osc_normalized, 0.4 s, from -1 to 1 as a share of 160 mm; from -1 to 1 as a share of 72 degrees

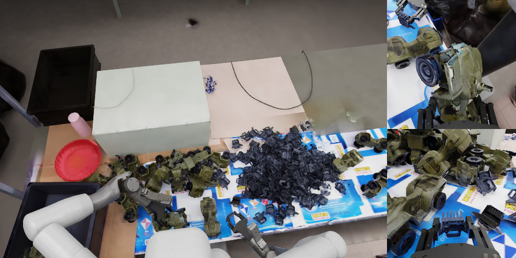R 256 -218 60, 80 55 -22, 57 -82 0, 43. L 254 85 183, -43 -58 -69, -90 35 26, 62. Camera 45 -25 1352, 49 -3 -87, -8 -100 -1

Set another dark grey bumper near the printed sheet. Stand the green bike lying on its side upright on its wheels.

[0.004, 0.001, -0.018, 0.000, -0.001, 0.001, -0.10, -0.049, 0.018, -0.199, 0.210, 0.335, 0.373, 0.40]
